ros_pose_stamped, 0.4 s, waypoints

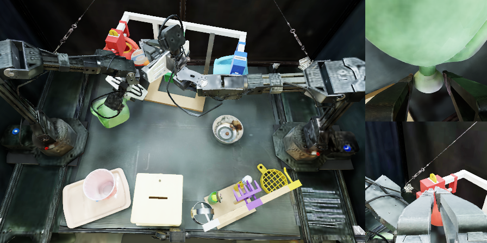R 158 110 380, 67 74 -1, 74 -67 -1, 0. L 178 219 77, 12 27 -96, 38 88 30, 36. Camera -317 -1 840, 45 -1 -89, 2 -100 2
right_pose: {position: {x: 0.1577, y: 0.1102, z: 0.3803}, orientation: {x: -0.651, y: -0.286, z: -0.642, w: 0.288}}
right_gripper: {position: 0.0000}
left_pose: {position: {x: 0.1781, y: 0.2187, z: 0.0768}, orientation: {x: 0.200, y: 0.968, z: 0.146, w: 0.029}}
left_gripper: {position: 0.0357}

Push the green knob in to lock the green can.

right_pose: {position: {x: 0.1348, y: 0.1017, z: 0.3492}, orientation: {x: -0.748, y: -0.242, z: -0.571, w: 0.236}}
left_pose: {position: {x: 0.1734, y: 0.1879, z: 0.0817}, orientation: {x: 0.272, y: 0.926, z: 0.202, w: 0.164}}
left_gripper: {position: 0.0000}
